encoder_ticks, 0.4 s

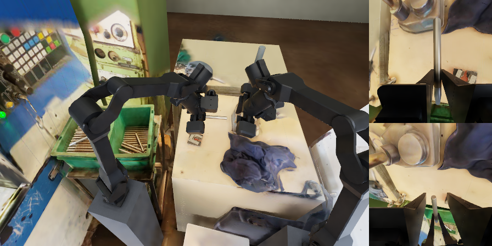R joints 36 108 92 -49 -8 120, 352 -24 130, 25 35 -90, -95 -7 -30, 34. L joints -30 95 67 -33 5 53, 347 100 102, 39 -31 -87, -92 -17 -35, 10. Camera -181 17 688, 62 19 -77, 29 -96 0
2458,3278,3094,1487,1962,3418,34,1710,3124,2814,1673,2100,2651,10

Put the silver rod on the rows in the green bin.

2451,3253,3126,1425,1955,3405,34,1873,3024,2689,1662,2061,2431,0
